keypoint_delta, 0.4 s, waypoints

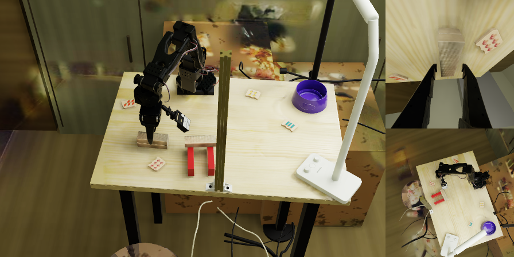R -104 951 858, -1 100 0, -13 0 -99, 34. Camera 991, 0 74 67, 100 1 0

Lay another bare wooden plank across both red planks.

R501503495498499490501500512
